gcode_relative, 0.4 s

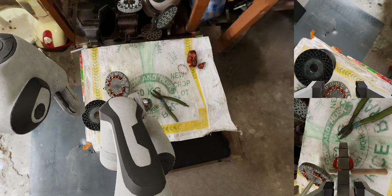R 497 26 108, 52 19 -83, -77 -30 -56, 25. L 560 251 209, 0 0 -100, 79 61 0, 41. Camera 415 3 753, 21 0 -98, -2 -100 0

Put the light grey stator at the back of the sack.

T1 G91 G1 X-0.7 Y-0.1 Z5.3 A-0.2 B0.1 C0.0 S0.0
T2 G91 G1 X0.0 Y0.0 Z0.0 A0.0 B0.0 C0.0 S44.0
